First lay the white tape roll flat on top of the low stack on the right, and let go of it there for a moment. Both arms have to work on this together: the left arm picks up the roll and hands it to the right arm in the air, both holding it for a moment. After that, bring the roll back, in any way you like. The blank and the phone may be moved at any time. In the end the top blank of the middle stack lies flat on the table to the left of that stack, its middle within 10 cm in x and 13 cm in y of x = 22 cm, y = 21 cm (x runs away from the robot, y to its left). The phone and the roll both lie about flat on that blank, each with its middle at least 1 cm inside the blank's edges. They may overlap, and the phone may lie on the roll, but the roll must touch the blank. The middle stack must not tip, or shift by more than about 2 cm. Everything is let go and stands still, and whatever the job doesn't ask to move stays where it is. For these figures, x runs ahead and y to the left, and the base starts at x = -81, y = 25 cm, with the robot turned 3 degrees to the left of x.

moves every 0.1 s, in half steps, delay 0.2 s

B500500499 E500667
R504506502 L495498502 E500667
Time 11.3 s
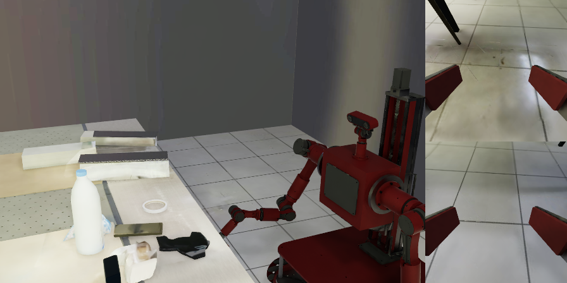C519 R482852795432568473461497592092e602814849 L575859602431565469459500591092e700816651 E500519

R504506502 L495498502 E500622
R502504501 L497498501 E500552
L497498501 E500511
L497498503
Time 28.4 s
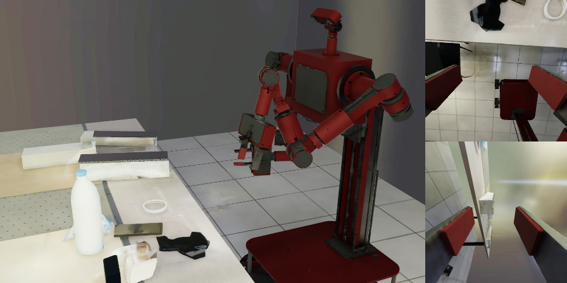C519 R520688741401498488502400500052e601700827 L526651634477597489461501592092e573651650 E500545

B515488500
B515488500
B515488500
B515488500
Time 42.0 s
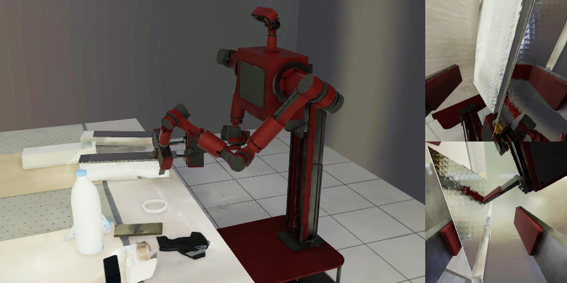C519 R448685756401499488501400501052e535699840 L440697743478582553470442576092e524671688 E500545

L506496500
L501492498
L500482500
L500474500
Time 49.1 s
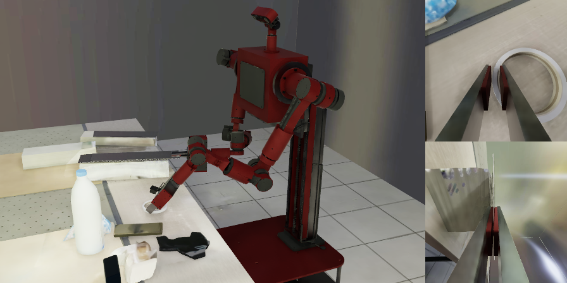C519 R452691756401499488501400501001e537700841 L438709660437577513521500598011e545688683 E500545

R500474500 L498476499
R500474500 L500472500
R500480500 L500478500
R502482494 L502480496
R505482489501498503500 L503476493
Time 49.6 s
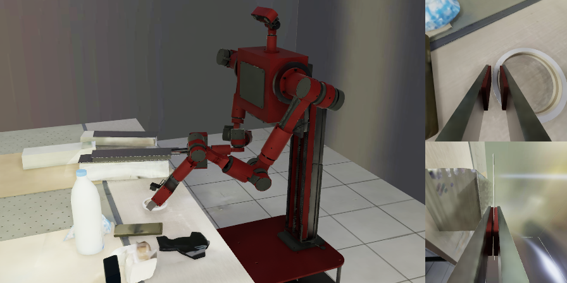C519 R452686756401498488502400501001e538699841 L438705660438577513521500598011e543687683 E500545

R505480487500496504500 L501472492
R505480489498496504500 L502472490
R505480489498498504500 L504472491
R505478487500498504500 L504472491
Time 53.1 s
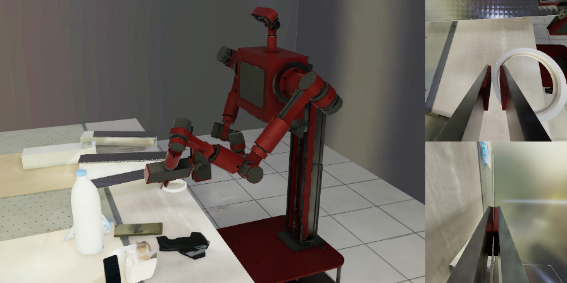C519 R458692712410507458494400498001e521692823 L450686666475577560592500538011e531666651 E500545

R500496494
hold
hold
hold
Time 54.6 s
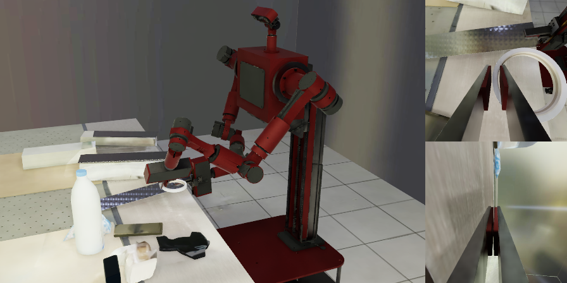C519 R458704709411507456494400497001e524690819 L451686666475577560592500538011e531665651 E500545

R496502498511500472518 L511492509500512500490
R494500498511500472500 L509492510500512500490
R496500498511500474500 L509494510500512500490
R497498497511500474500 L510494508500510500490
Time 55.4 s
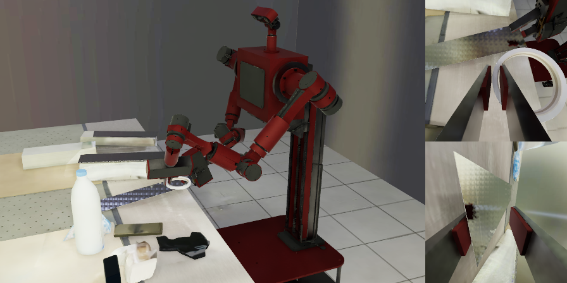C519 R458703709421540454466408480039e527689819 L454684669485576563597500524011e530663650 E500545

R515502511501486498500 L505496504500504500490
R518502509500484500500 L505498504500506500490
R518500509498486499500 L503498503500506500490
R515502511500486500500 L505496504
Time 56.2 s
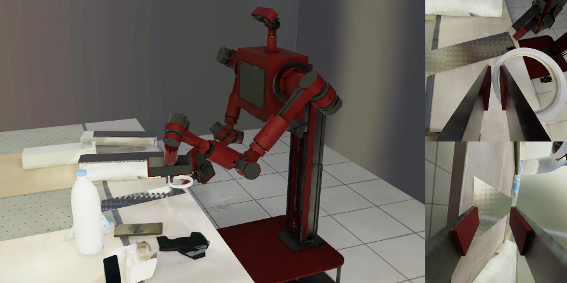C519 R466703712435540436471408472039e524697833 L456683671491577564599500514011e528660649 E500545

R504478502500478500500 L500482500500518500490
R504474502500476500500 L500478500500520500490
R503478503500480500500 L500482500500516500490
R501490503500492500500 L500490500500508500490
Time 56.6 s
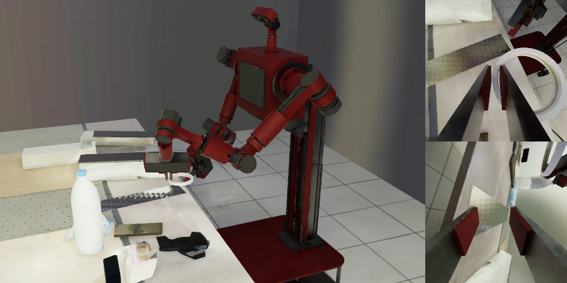C519 R467697712447539425477408468039e515699839 L456679671500577564600500500011e524654648 E500545

hold
hold
hold
hold
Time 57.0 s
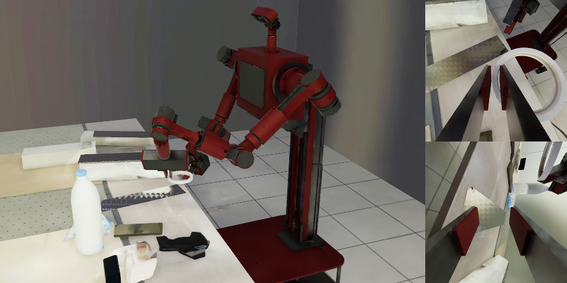C519 R467696712450539423479408467039e508699840 L456678671502577564600500496011e523651647 E500545

R491500501500502494500e493496497
R470496499498510480500e480488481
R450492496496520464500e468478463
R438482494495526450500e455468447
R441470491490530440500e446456437
R453458489490532431500e444446431
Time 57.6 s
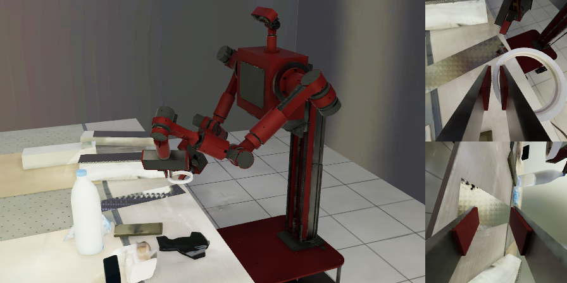C519 R458696712452551428451417473039e503694833 L456678671503577564600500496011e523651647 E500545

R473446487492530425500e444436425
R496436488494528426500e447432428
R518424488496522431500e453430435
R532422491498516436500e463434443
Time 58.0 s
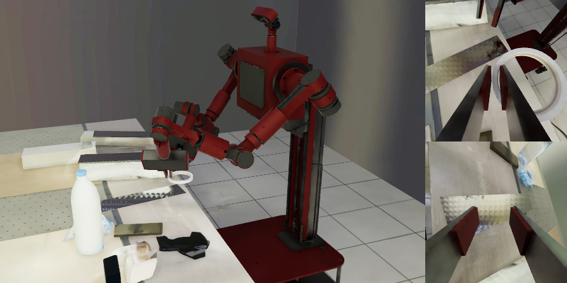C519 R452686710470569434410456495039e492682819 L456678671503577564600500496011e523650647 E500545

R536426496500510448500e469440455
R533442499500506463500e479456467
R522464500500502478500e491474481
R509484499501500492500e497488492
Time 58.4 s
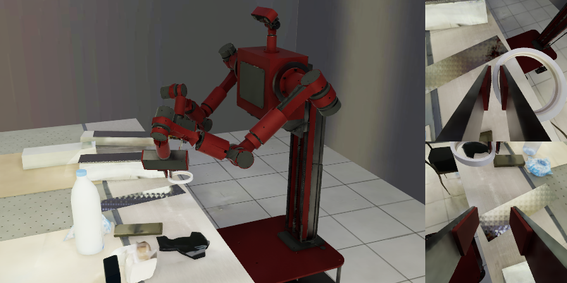C519 R459671709493576435400495504039e485671809 L456678671503577564600500496011e523650647 E500545

hold
hold
hold
hold
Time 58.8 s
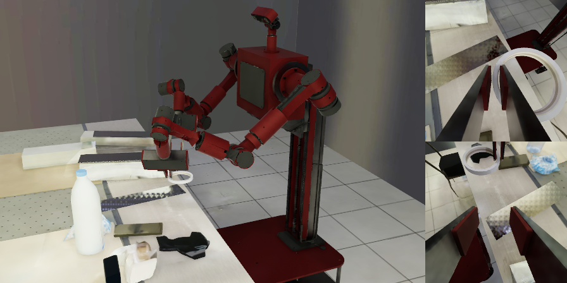C519 R460669709497577436400499504039e484668807 L456678671503577564600500496011e520650651 E500545

L474498548e482494527
L423488654e446480590
L398474735e425464638
L426472703e444466620
L472484592e478484554
L495494517
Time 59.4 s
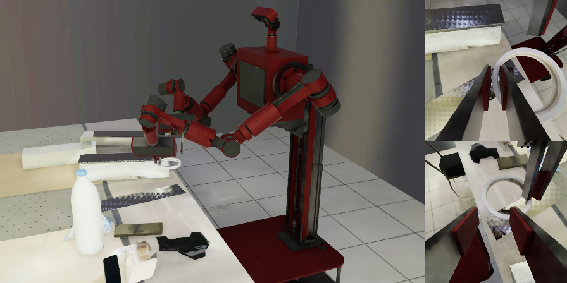C519 R460669709496577436400499505039e484668807 L440674709503576565600500495011e512646665 E500545

hold
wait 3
R499504497
R500506496
R502506496
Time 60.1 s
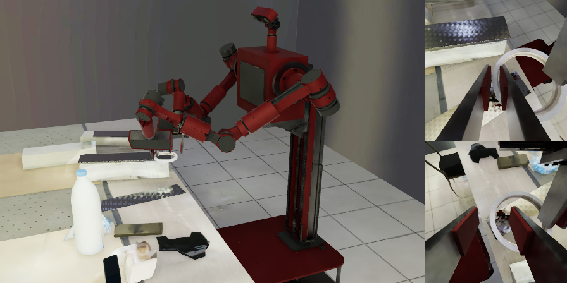C519 R460670709497577436400499505039e484668808 L439674712503576565600500495011e510644671 E500545

R501506498
R501506498
R502506496e516506498
R502504496e517504496
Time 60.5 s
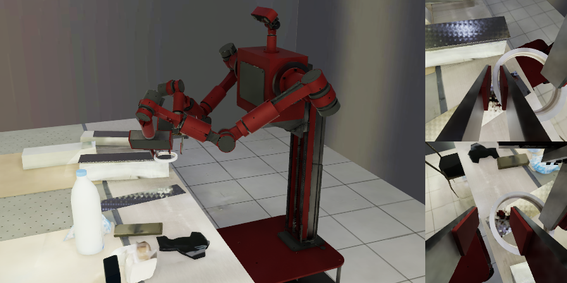C519 R460670708497576436400500505039e485669807 L439674712503576565600500495011e510644671 E500545

R501504498
R501504498
R501504498
R499504497
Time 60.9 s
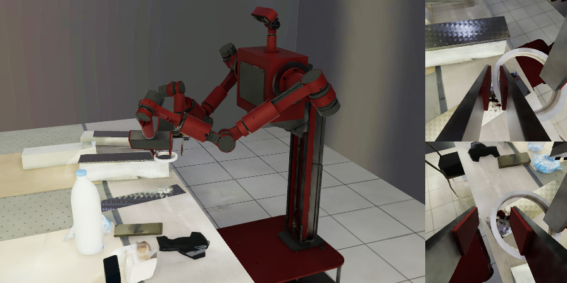C519 R460672708497577436400499505039e486669807 L439674712503576565600500495011e510644671 E500545

R501504498
R501504498
R501504498
R501504498
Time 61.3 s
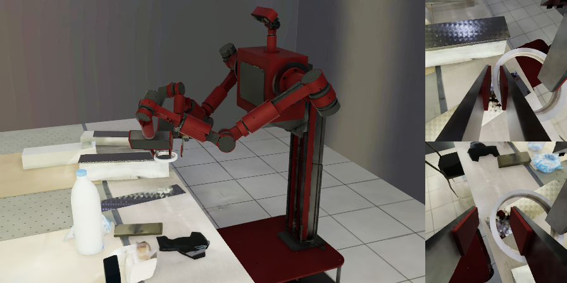C519 R460673707497577436400500505039e487670807 L439674712503576565600500495011e510644671 E500545

R501504498e514504497
Re514502497
hold
hold
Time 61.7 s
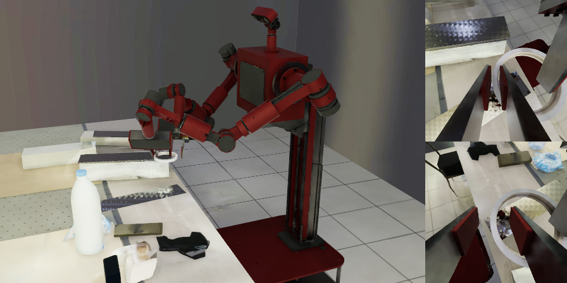C519 R461674707496577436400499505039e488670807 L439674712503576565600500495011e510644671 E500545

hold
hold
R500500500500500500460
R500500500500500500460
R500498500499500502485
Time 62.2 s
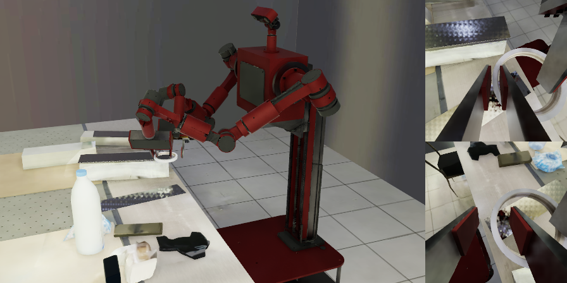C519 R461674707496577436400499505015e489670807 L439673712503576565600500495011e510644671 E500545

R500500500500500500489
R500500500500500500489
R498498499500500500489
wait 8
L500500500500500500540
L500500500500500500540
L500500500500500500540
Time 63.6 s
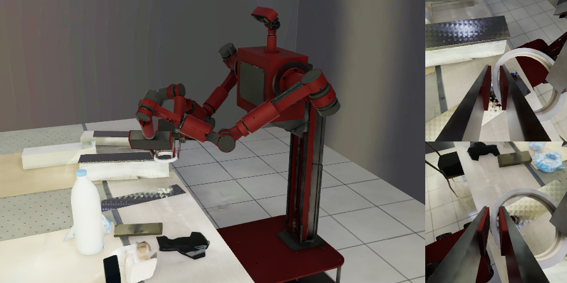C519 R461674707497577436400499505011e489670807 L439674711503576564600500495029e510644671 E500545

L500500500500500500540
L500500500500500500526
L500500500500500500506
hold
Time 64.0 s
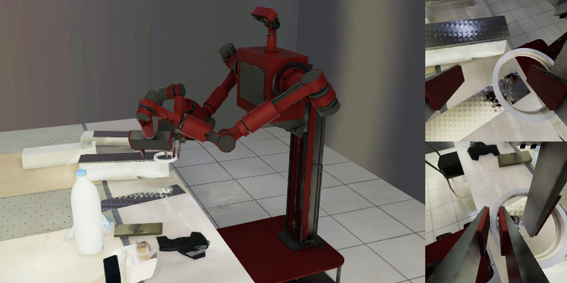C519 R461674707497577436400499505011e489670807 L439674711503576564600500495091e510644671 E500545

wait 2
L500488496
L499476491
L500472489
L500474489
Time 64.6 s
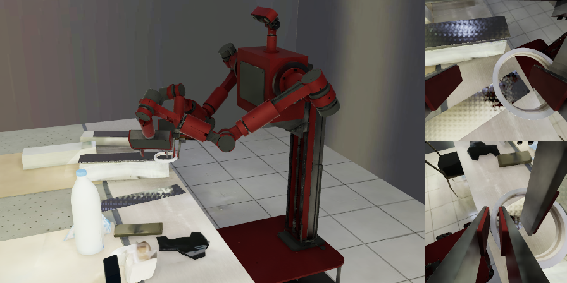C519 R461674707497577436400499505011e489670807 L439672710503577564600500495091e509643670 E500545

L498474488
L499480493
L499490497
hold
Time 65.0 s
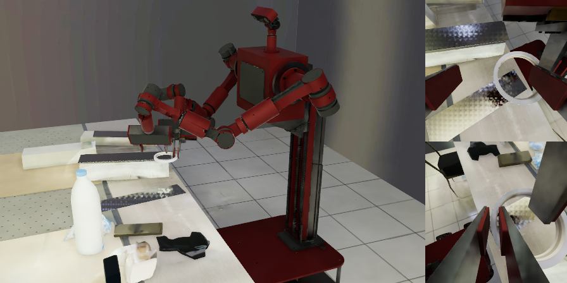C519 R461674707497577436400499505011e489670807 L439667708503577564600500495091e509640669 E500545

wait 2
R487500510498504499490e500506506
R446500536494514498490e496516520
R393506577493526495490e489526537
R348516623492538492490e482534553
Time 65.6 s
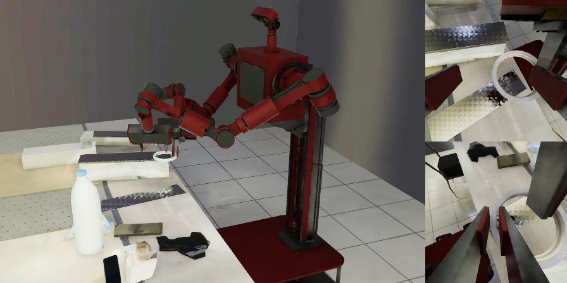C519 R456673710494575434400500509011e488672809 L439666708503577564600500496091e508640669 E500545

R317528671492548492490e480542570
R304540722496556494490e481546583
R314552767500562496490e483548593
R337554799503564497490e489546599
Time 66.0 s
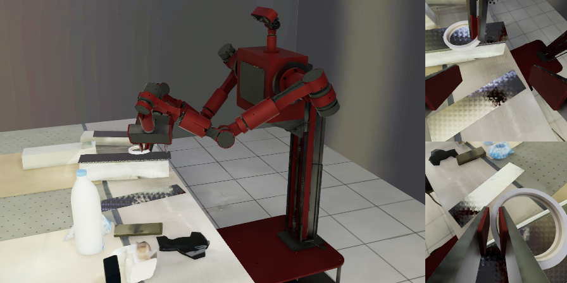C519 R418678745475572435409506542011e485680823 L439666708503577564600500496091e509640669 E500545

R373554811507564499490e493542601
R409542802510560502490e497534596
R447530764510550502490e500526582
R474518704511536500490e500516563
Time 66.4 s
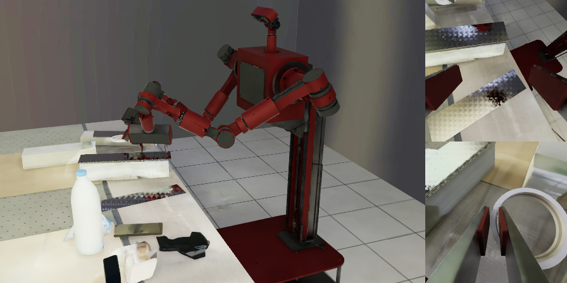C519 R390689810449575457439504579011e483688842 L439666708503577564600500496091e509640669 E500545

R491508622508520501490e499508539
R497502544502508501490e502504516
R500500506
hold
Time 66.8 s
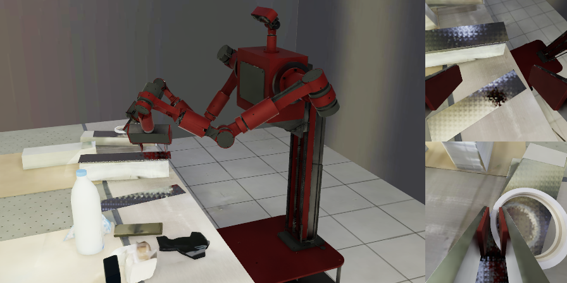C519 R386692840442576471454500589011e483692852 L439666708503577564600500495091e508640669 E500545

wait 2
L497504497498496499500e502504501
L485514483497484497500e504512500
L472528463493468495500e509520499
L461542443490454492500e513530501
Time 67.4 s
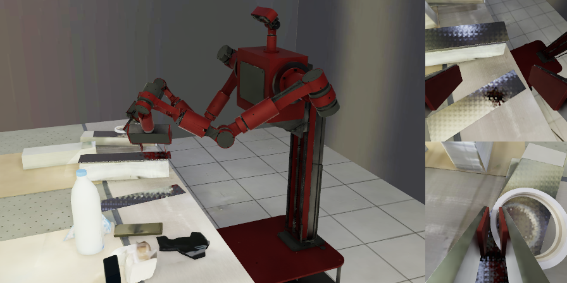C519 R386692840442576470454500589011e483692852 L438667707501577564600498501091e509641669 E500545

L453552425489442489500e516536502
L453558405489432491500e520544504
L458566386489424491500e524550504
L468570368489418489500e526548504
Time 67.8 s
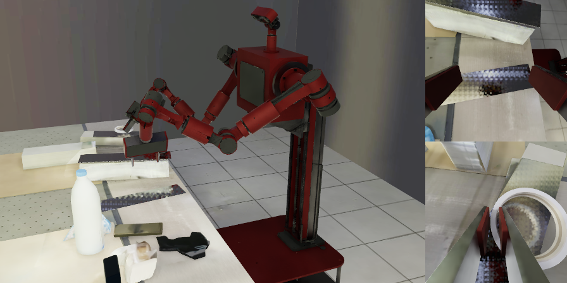C519 R386692840442576470454500589011e483692852 L428678690480583553590493544091e512648669 E500545

L479568355491416490500e526546504
L495564349490418492500e528546505
L510558350490422494500e529544508
L522552358491426496500e527540509
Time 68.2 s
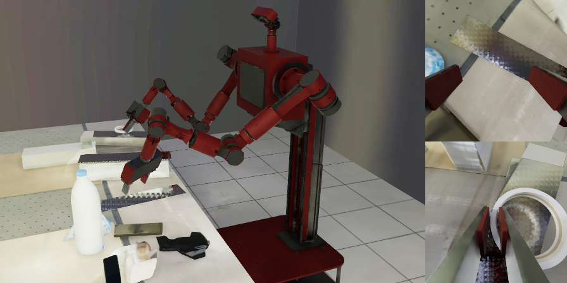C519 R386692840442576470454500589011e483692852 L423692660461588527545493589091e518658670 E500545

L532544375492436499500e527538509
L534534395492448499500e523530507
L530524422494462500500e516520504
L519512454496480500500e510512502
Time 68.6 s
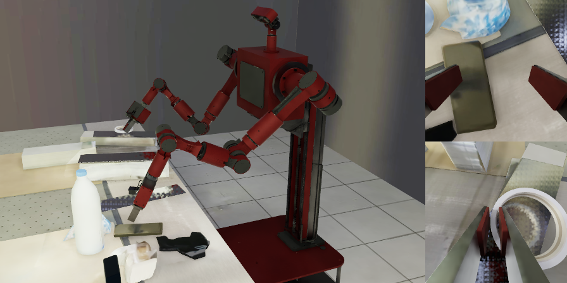C519 R386692840442576470454500589011e483692852 L429702632455589500496498600091e522665672 E500545

L508504486500494500500e504504502
hold
hold
hold
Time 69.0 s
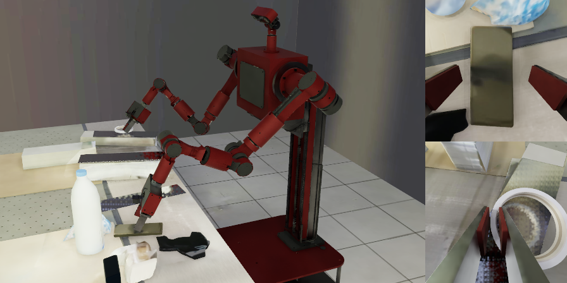C519 R386692840442576470454500589011e483692852 L432703627455589495487500599091e524667672 E500545

hold
R500504500 L499504497
R501508498 L499508497
R502508496 L499508497
R500506496 L499508497
R499506497 L499508497
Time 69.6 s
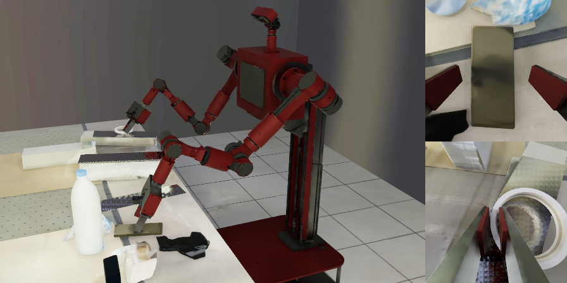C519 R386693840442576471454500589011e484692852 L431704626455589494487500599091e524667672 E500545

R501506498 L498506499
R501504498 L498504499
R501502498 L500504500
R501504498 L501504498
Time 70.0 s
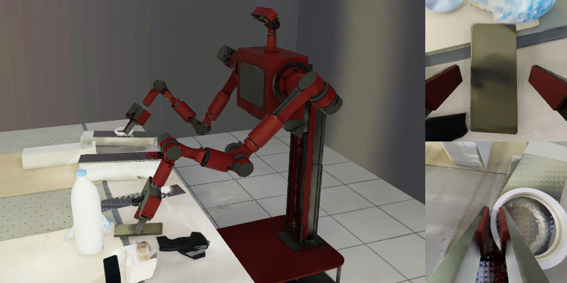C519 R386694840442576471454500589011e485692852 L431706626455589494487500599091e525667671 E500545

R499504497 L499504497
R499504497 L498504499
R501504498 L500504500
R501504498 L501504498
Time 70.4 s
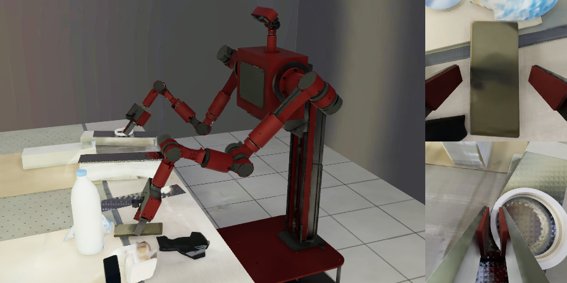C519 R386695839442576471454500589011e485693852 L431707625455589494487500599091e525667671 E500545

R501504498 L499504497
R501504498 L498504499
R501504498 L500504500
R499504497 L501504498
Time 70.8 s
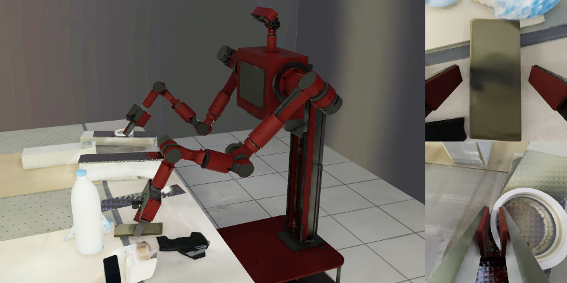C519 R386696839442576471455500589011e486693852 L431708625455589494487500599091e525668671 E500545

hold
hold
hold
hold
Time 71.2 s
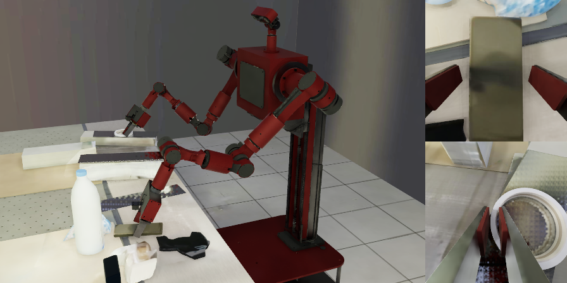C519 R386696838442576470455500589011e486693852 L431708625455589494487500599091e525668671 E500545

hold
R500500500500500500529 L498500499500500500460
R500500500500500500529 L498500499500500500460
R500498500500500500513 L500498500499500502460
L500500500500500500460
L500500500498500499460
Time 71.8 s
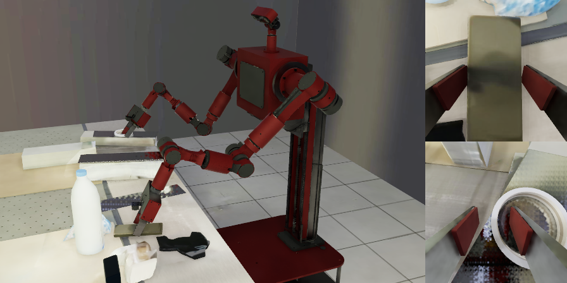C519 R386696838442576470454500589040e486693852 L431709625455589494487500599071e525668671 E500545

hold
R500490500 L500490500
R500480500 L500480500
R502486501 L504480502
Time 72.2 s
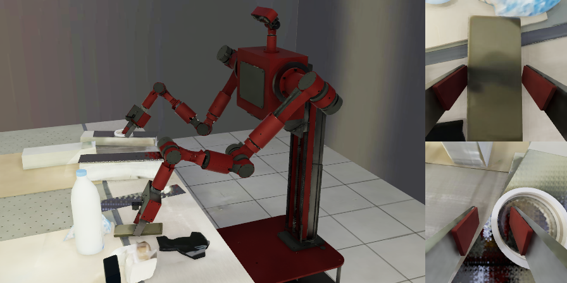C519 R386696838442576470454500589040e486693852 L431709625455589494487500599071e525668671 E500545

R500492500 L506482502
R500494500 L507484503
R500494500 L507486503
R500496500 L506488502
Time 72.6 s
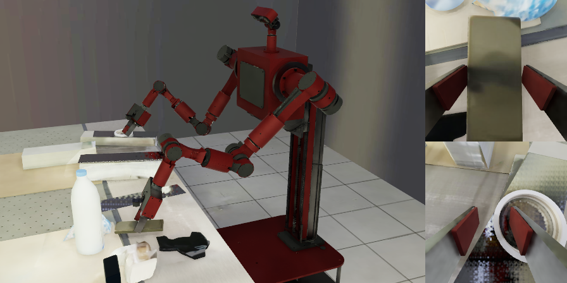C519 R387694838443576470454500589040e485692851 L432705625455589494487500599071e525667671 E500545

R499496502 L505488504
R500496500 L505488504
R500496500 L504490502
R500496500 L504492502
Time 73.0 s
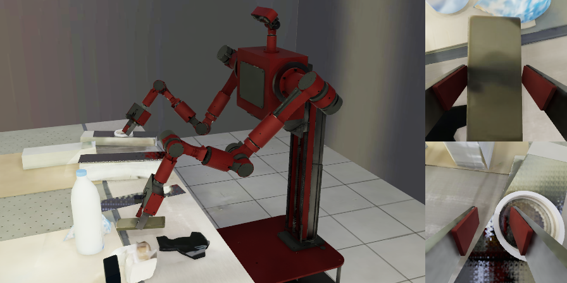C519 R387694838443576470454500589040e484692851 L434702626455589494487500599071e525668672 E500545

L504492502
L502492501
R500496500 L502492501
L502492501
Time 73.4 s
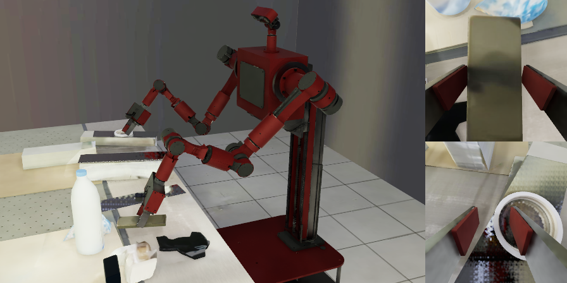C519 R387693838443576470454500589040e484692851 L434701626455589494487500599071e525668672 E500545

L502494501
L502494501
L502494501
R500496500 L502494501
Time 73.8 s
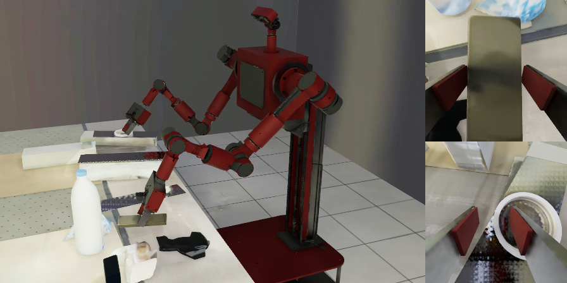C519 R387693838442576470454500589040e484692851 L435700626456589494487500599071e525668672 E500545

L501494503
L503494503
L504494502
R500496500 L502494501
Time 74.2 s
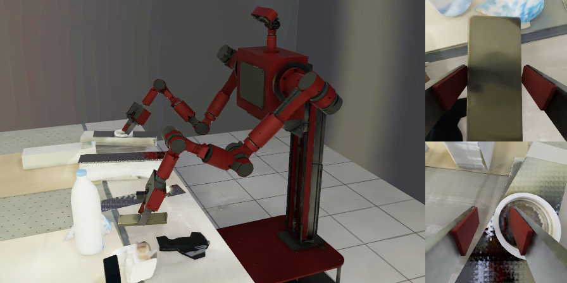C519 R387693838442576470454500589040e484692851 L435699627455589494487500599071e525668673 E500545

L502494501
L500496500
hold
hold
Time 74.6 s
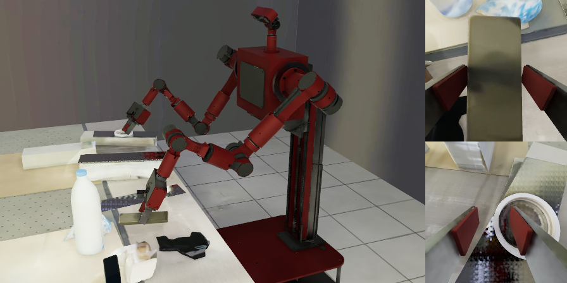C519 R387692838442576470454500589040e484692851 L436698627456589494487500599071e524668673 E500545

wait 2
L496496505e498498499
L485492515e496496498
L473488530502498501490e495492496
L460484544501496503490e493490495
L452482558499496502490e492490494
